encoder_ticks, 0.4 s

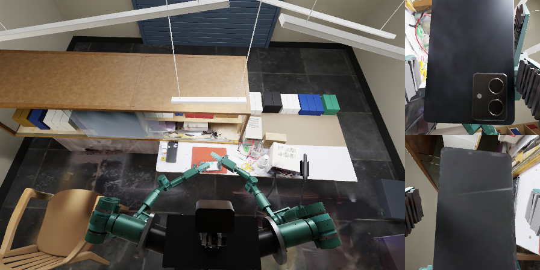R joints -89 93 85 -67 112 40 -45, 480 -30 197, 54 84 -5, 16 -16 -97, 80. L joints 72 101 -85 -49 -116 42 48, 417 13 176, 50 -86 9, -16 0 99, 75. Camera -82 38 1528, 47 1 -88, 3 -100 1
1036,3107,3020,1291,3320,2507,1531,80,2862,3198,1077,1492,725,2526,2596,75

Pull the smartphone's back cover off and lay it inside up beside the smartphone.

1039,3111,3019,1294,3319,2505,1529,80,2862,3198,1077,1492,725,2526,2596,65
